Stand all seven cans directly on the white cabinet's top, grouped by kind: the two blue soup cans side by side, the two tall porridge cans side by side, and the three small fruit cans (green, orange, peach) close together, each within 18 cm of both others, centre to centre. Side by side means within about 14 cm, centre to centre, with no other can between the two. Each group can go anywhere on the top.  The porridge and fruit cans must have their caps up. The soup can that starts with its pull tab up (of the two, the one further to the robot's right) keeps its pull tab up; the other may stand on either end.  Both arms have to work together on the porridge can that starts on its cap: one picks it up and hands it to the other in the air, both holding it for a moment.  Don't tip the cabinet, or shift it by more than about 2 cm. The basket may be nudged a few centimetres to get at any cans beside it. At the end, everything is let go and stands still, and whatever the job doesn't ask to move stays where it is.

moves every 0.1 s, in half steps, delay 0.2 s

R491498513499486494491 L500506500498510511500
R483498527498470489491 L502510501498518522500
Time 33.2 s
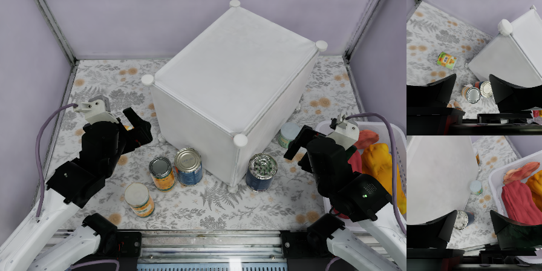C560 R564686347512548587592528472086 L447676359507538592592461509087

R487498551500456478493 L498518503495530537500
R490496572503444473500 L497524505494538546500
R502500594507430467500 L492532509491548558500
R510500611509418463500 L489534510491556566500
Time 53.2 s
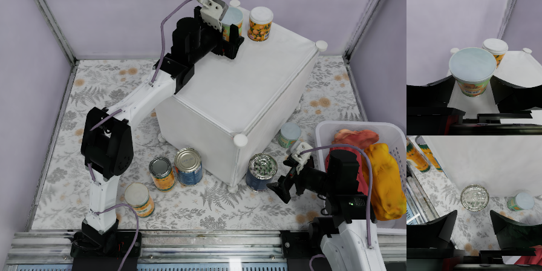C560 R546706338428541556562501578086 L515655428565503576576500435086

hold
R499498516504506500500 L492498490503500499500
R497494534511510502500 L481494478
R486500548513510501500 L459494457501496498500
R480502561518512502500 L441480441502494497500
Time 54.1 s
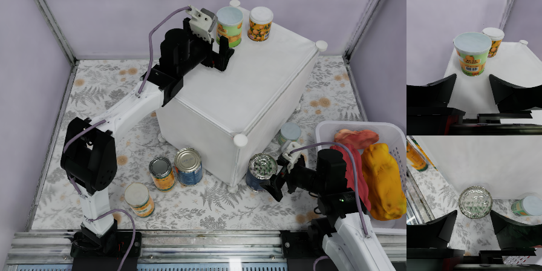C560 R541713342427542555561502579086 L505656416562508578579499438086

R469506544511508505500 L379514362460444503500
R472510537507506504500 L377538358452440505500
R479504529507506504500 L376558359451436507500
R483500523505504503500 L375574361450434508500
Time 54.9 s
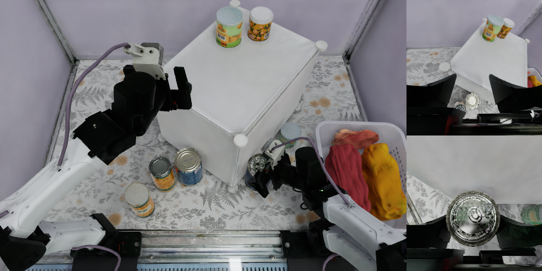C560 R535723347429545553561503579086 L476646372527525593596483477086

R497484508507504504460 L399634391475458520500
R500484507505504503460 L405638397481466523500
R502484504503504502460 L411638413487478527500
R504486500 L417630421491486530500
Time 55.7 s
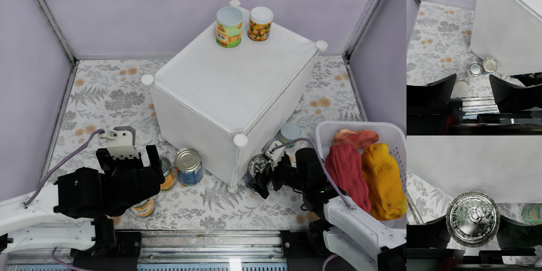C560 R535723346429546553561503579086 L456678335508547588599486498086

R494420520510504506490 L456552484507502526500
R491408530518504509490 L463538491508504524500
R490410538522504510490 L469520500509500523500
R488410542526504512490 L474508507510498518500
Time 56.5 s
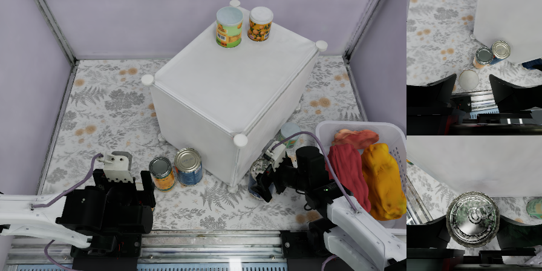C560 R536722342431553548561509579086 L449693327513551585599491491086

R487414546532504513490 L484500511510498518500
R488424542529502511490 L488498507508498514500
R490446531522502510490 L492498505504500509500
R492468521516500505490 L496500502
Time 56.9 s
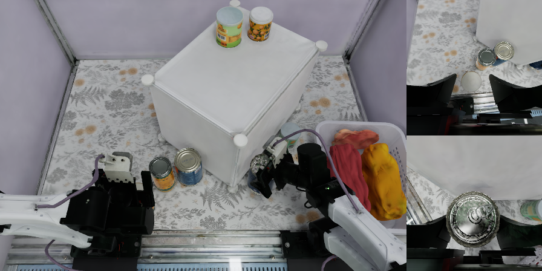C560 R536717345430549552562506578086 L448693328509548587600497492086

R494484513510500504490 L499498502
R498492511506500502490 L500498500
R500494507
R500498504
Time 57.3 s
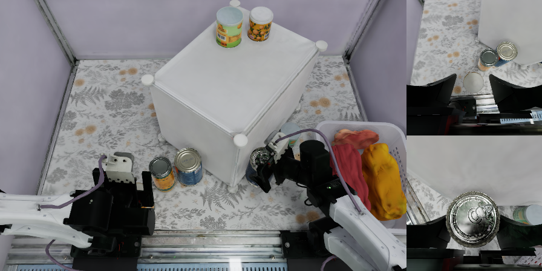C560 R535712347429544555562503578086 L447693328507547588600501492086

R498498503
hold
L504500498
L504500498
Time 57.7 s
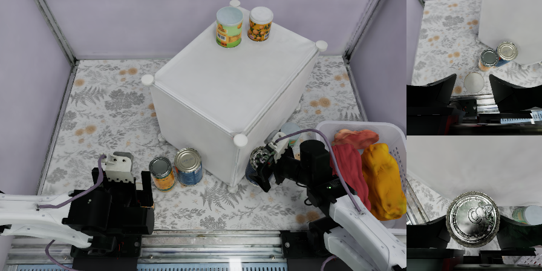C560 R535712348429543555562503578086 L447693328507547588600502492086

L504500498
L504500498
L504500498
L504500498
L504500498
hold
R506506483490500496490 L507510497499498494500
R513512465478500493490 L511520498498498492500
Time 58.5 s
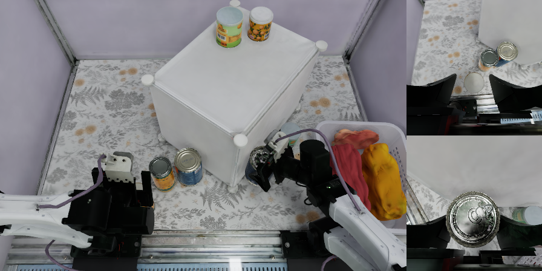C560 R534711348429543556562502578086 L447693328507547588600501492086

R525488457474502488490 L512540496500500493500
R537466450474504486490 L512558496
R551428454477510483490 L508568495
R561408453480516480490 L508568498
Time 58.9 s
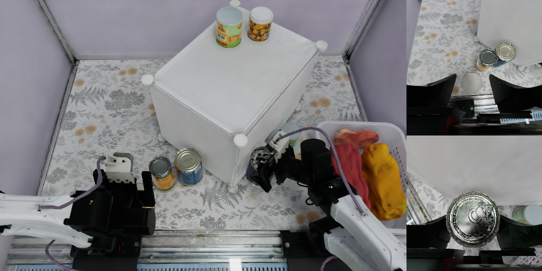C560 R535710347429545555562503578086 L448694328507547588600497493086

R565390458479522477490 L506566499
R567384462478524474490 L503564499
R564384470477526473490 L500556500500500500500
R562388480474528469490 L497548501501500503500
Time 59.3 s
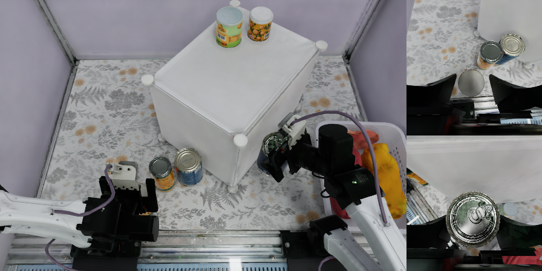C560 R541685347436545562569498573086 L448705328507547588600498493086

R547392497473528471490 L496536500
R537390509475528472490 L494528498501502506500
R508394536479524482490 L494518498500502504460
R486398552481522488490 L496512500500502504460
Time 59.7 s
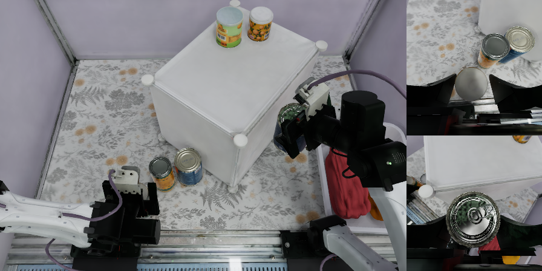C560 R547657350448548570577491563086 L448712328507547588600498493086

R458424577482520495490 L493508500501500506460
R436446592483518501490 L494508501500500504460
R423480603482516505490 L493506500500500507460
R413498606483516508490 L490506501500500507460
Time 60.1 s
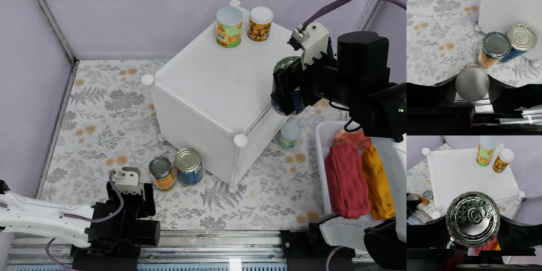C560 R540633364452547574580489559086 L448712328507547588600499492066

R412512608489516510490 L488494500500502507490
R407514609494514513490 L486480500501500510490
R417520597499512513490 L487466501500500507490
R424514589505512515490 L490454501500500507490
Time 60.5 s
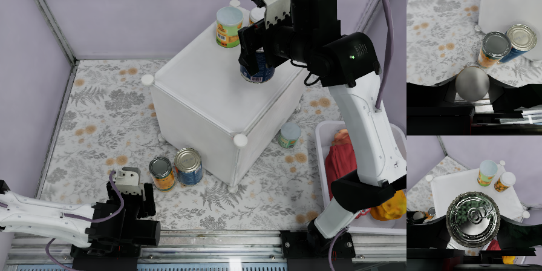C560 R523631385452547574582495557086 L448712328507547588600499492066

R440512571508510514490 L499446502501500503490
R451506559510508514490 L505442503504502498490
R466510538510508511490 L503454507
R478520527507506507490 L497464508506500502490
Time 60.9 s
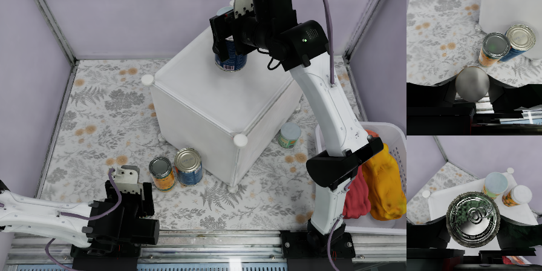C560 R510637400451545574583500555086 L447709327507550587600500492066

R491538511502506501490 L496470507507500504490
R503538492 L496472507505500503490
R511516479502506501490 L498472506506500502490
R518500469502504501490 L500472507
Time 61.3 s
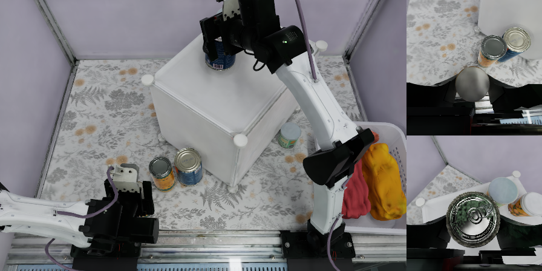C560 R505646407450544575584501555086 L448708327507550587600499492066

R518502469 L500474507507500500490
R517502470497504498490 L498482506506500502490
R516502472495504497490 L496488507506500502490
R516502472495504497490 L498492506506500502490
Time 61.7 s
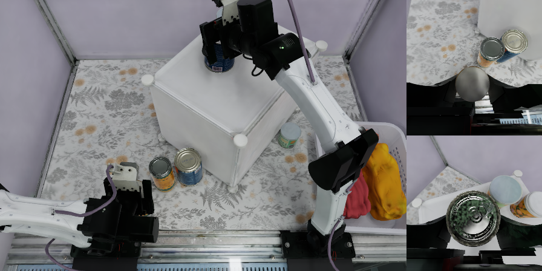C560 R505647407450541576584501555085 L448706327507550586600499492066

R516502472495504497490 L500494507
R516502472495504497490 L501494506
R516502472495504497490 L502496504
R515502476493504496490 L503498502
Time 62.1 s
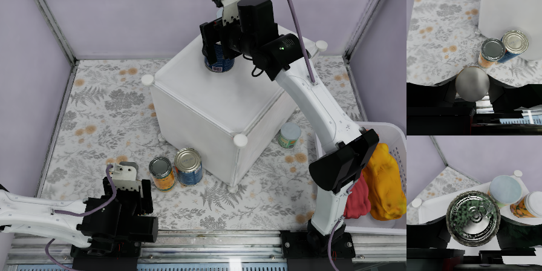C560 R505647407450541576584501555085 L447705327507549587600501492066

R511504483495502497490
R507504493
R507502497
hold
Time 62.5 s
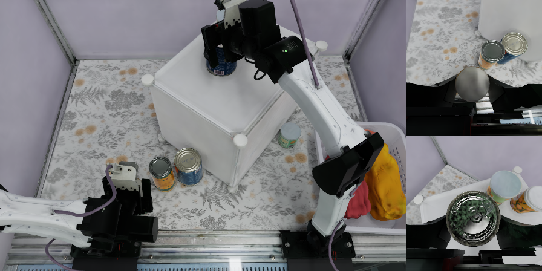C560 R506647404451542576584501554085 L447704328507547588600501492066

hold
hold
hold
R503520499495500497490 L494488498498502506490
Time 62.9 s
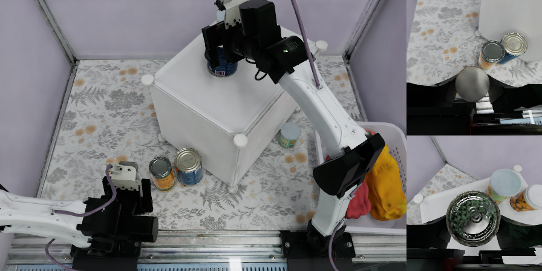C560 R506647403451543576584501554085 L447704328507547588600501492066

R504540498488500492490 L488472497497504512490
R507564493481500488490 L495444492491510518490
R509588489473500483490 L501424487484514521490
R510586488475500484514 L515402488479520525490
R510584488475500484500 L526392486475526529490
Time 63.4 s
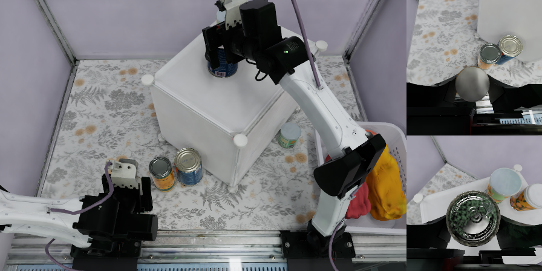C560 R507647403451543576584501554085 L448701328508547588600501491066

R510582488473500483500 L548378495473532523490
R510582488473500483500 L570370502476538515490
R517580477471500482500 L587368513481544504490
R524576466471500482500 L607364518484550495490
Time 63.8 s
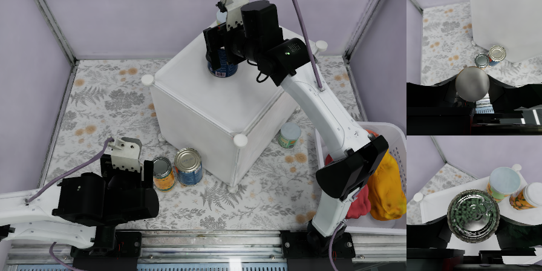C560 R507647402452543576585501553086 L453677329510552585599507484066

R531564437470496483500 L621364525489556488490
R533558414467490484500 L633360530493560481490
R557552418463482495500 L643360536499566476490
R576550430457474504500 L648356540505570470490
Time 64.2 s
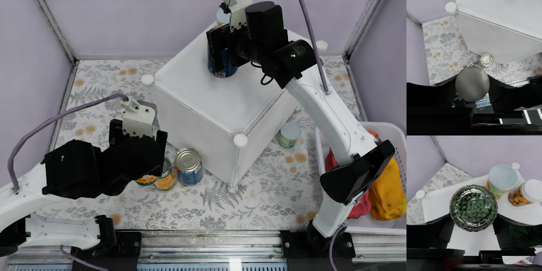C560 R510645398452543576585501553086 L464656335518557580596509473066

R614568452455478507492 L656356549512574467490
R644582468456486505492 L664354555515578465490
R645608455458494499493 L667368566520576465490
R639616439461498499500 L665378572524576463490
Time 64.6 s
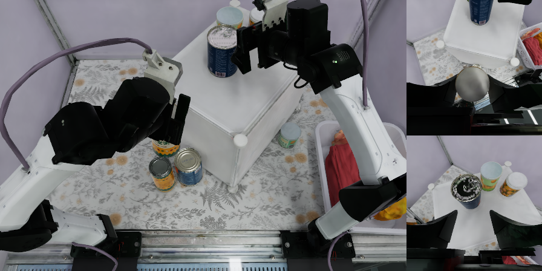C560 R522637390446540574582507557084 L477640344532556576591505458066

R622630424467506496500 L651404565524570466490
R614634418474514496500 L639418558525564468490
R602654425481526488500 L620430543524556470490
R598658439489536484500 L608434535522550469490
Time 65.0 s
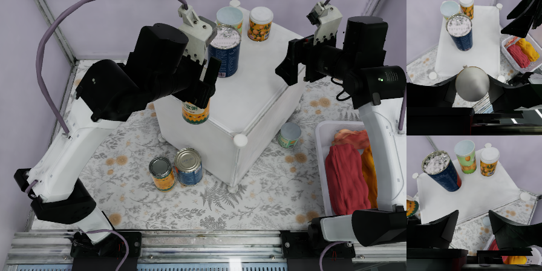C560 R551644381452542577587511548078 L496631361551552568579502439066

R581674459492546479500 L589440521519542470490
R574686476492554479500 L573442511519536470490
R555696492493556481500 L557446496519532470490
R538702500491556487500 L547450485519530470490
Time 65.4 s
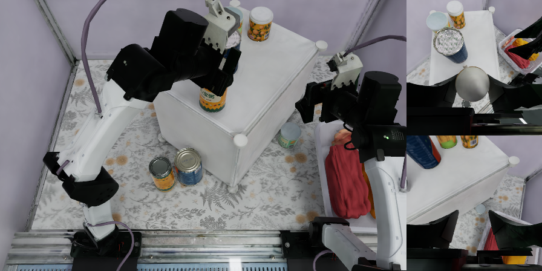C560 R565662367470541586595504531078 L506634370558553563573502431066

R519696507488550492500 L539458480517528470490
R515688510486548496500 L532452473516528472490
R512656515488544500500 L528468475511526479490
R511634516492540502500 L524482477505522484490
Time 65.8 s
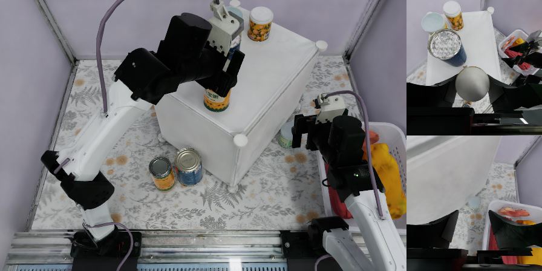C560 R567687364491539592599497511078 L508637372560550562571502430066

R507610519493536503500 L519494477501520491490
R505598518493530503500 L514506478498518496490
R506588513492526502500 L516506479498518496522
R506582509490522501500 L517506477498518496522
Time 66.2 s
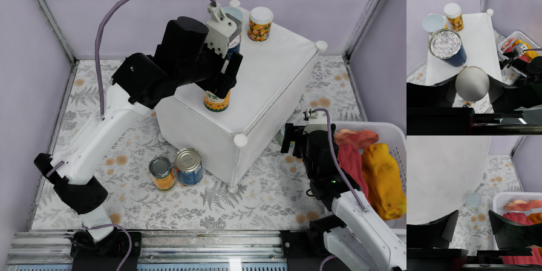C560 R566702367504536593600499496078 L508638372560549563571502430066

R505578503487518499500 L517504477498518496520
R503582499483514496500 L519498477499520494500
R505580492478510493500 L521494475497522493500
R509576487477506492500 L522494473497522493500
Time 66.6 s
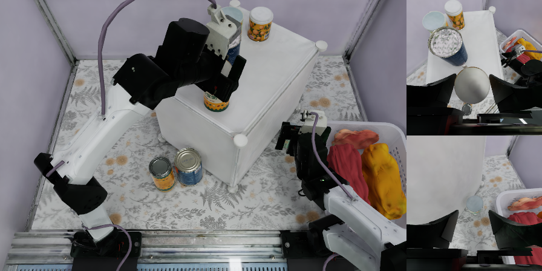C560 R565705371511530595599504487078 L507639372559550564572503431086

R510574480475504491500 L522494473498520492500
R510576480473502490500 L521492475496520491500
R510580478469502490500 L518490479498516492500
R510580478469502490500 L518482483499514490500
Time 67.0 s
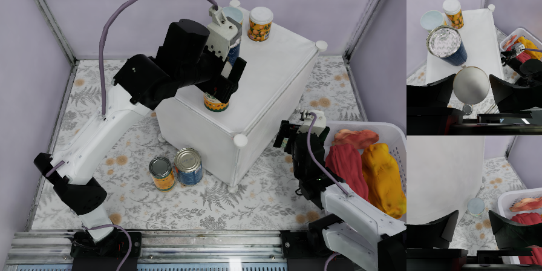C560 R565705372513527595599506485078 L507640372560551562571504429086

R510576478471502489500 L515486488500510493500
R510564478473502490500 L510490492500506496500
R506544483481500493500 L505492496
R504518490490500496500 L504494498
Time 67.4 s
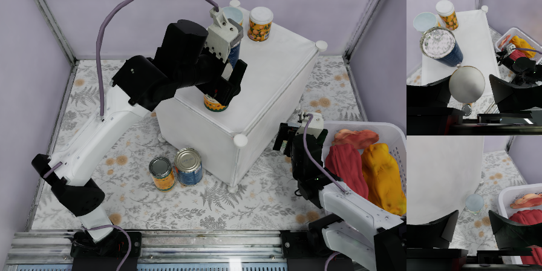C560 R565711371514534593599503484078 L509639370564549559567501426086

R501504498 L500494500
L500494500
R499496502 L500494500
R499496502 L500494500
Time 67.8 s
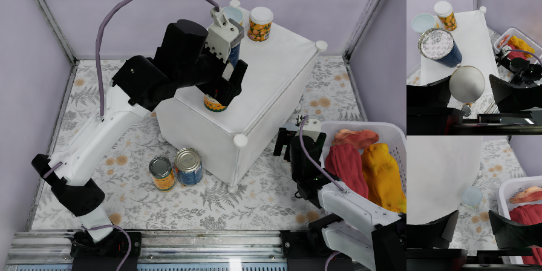C560 R566715369515539591599499483078 L510639369565549558566501425086

R499496502
R498496503
R499496502 L498504503
R499496502 L499504502
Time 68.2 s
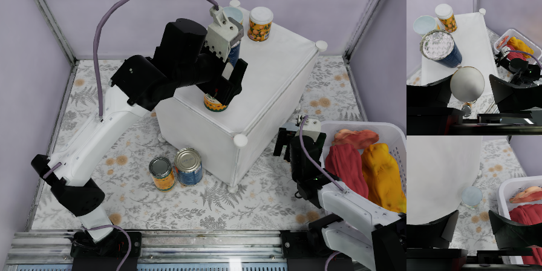C560 R566715369515539591599499484078 L510638369566548558566501425086

R499496502 L499504502
R499496502 L499504502
R499496502 L499504502
R499496502 L499504502
R499496502 L499504502
R499496502 L499504502
R501496503 L499504502
R498492518506500502500 L484502495496500502500
R494488532511500505500 L468500487495500504500
R495496549511502505500 L453484470496502502500
R497500560511502505500 L439468451497506501500
R501506565510500504500 L419468430500514500500
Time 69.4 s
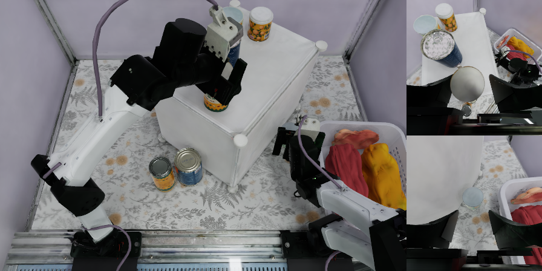C560 R566716370515539591599500484078 L509638369565549558566501425086

R503504570512500503500 L404480415501520498500
R501502569512496503500 L396530415499524502500
R503504566511494502500 L397574420498528503500
R507502556509496501500 L412614437497528505500
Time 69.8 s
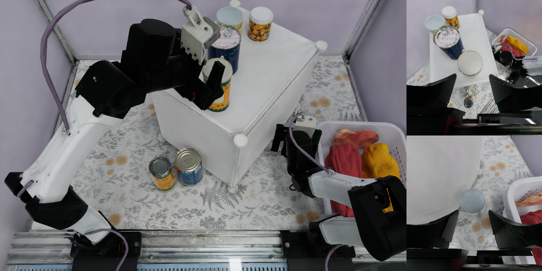C560 R567722375518541590598499481078 L499631362568546557564501423086

R510502551509496501500 L426628453499528502500
R508498540507496500500 L438638463502526501500
R509498534504496500500 L442640468503526499500
R507492526 L447642468506524499500
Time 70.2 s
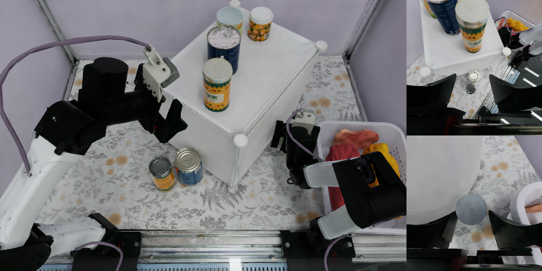C560 R569727382518541589598499480078 L478648350571549551558500419086

R505490522 L446642470507520497500
R504488517506498499460 L452640472505516496500
R502488515504498498460 L455634474504514498500
R504488512504498498460 L465618477502512497500
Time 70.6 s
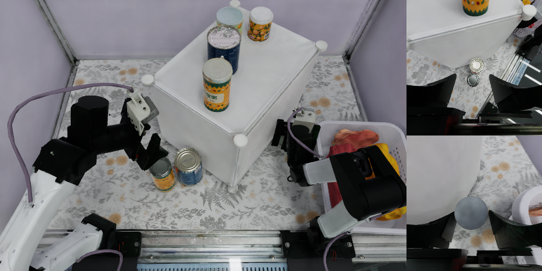C560 R569728384517541590598500481073 L465670345572550548556501417086

R504488512504498498460 L471610479502510497500
R504496505499498497460 L479594482500510496500
R504504498495498497490 L483586482498508496500
R505486492489498495490 L488568485497506498500
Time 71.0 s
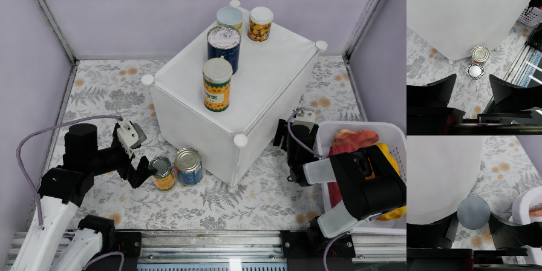C560 R569728384517541590598500481068 L457686342572548551556503417086

R508470488484498495490 L492558486495506497500
R505436492489498495490 L500540486495506497500
R502406504501498498490 L503530488493508496500
R500388519512498500490 L508522488495508497500
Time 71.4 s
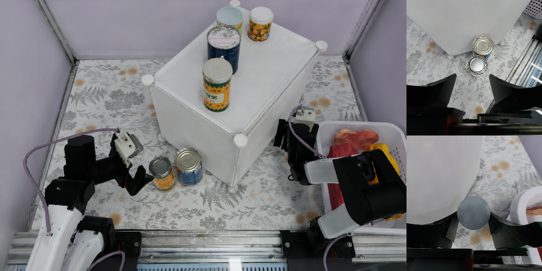C560 R569728383518544588598498481068 L454696341571548552558504418086

R497386527517498504490 L508522488493508496500
R499420521513498501490 L508522488493508496500
R499450513509498501490 L509522487492506495500
R500470507506498502490 L508520488492506497500
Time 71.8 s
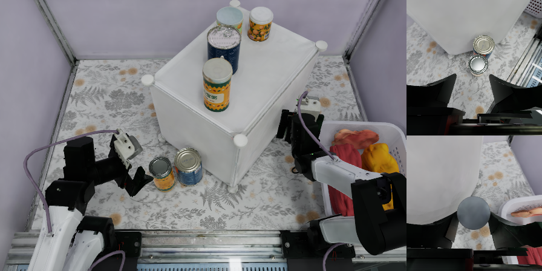C560 R569714384518542589598499481068 L453697341571547552557504418086

R499472509506498502490 L505512492495504497500
R499466513509498501490 L503506495
R499464516511498502490 L502504497
R499462516512500503490
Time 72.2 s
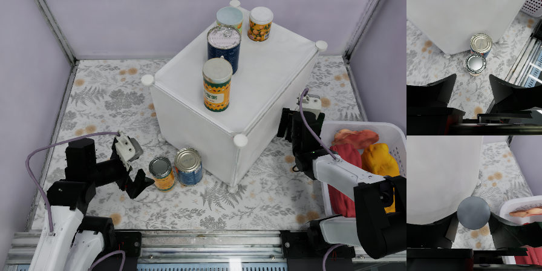C560 R570714383518544588598498481068 L454699339573547549555502417086

R499466513511500502490
R497476508509500501490
R497490505
hold
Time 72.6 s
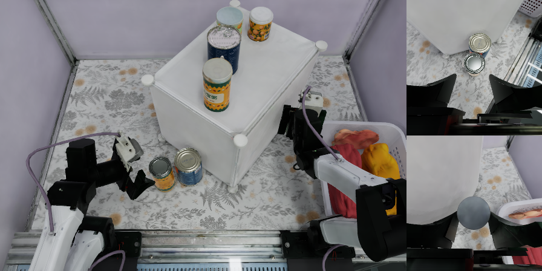C560 R570710385517541589598499481068 L454699339574547548555501416086

hold
hold
hold
hold
R503506499
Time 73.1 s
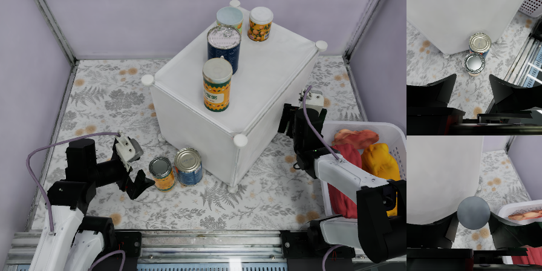C560 R570709385517539590598500481068 L454699339574547549555500416086

R504506498
R502508497
R502510497
R502508497
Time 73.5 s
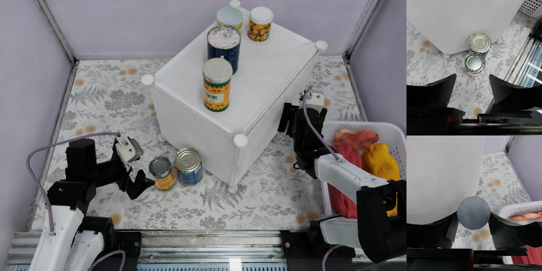C560 R569708386517538591598500481068 L454699339574547549555500416086

R503506488489498498490 L504500517504494500500
R503502481483496496490 L510500533507490500500
R508478469480492494490 L523510543510490499500
R509448463480488494490 L533520545508490498500
R518402461485486493490 L538530545507492497500
R520378458487484491490 L540528545507490497500
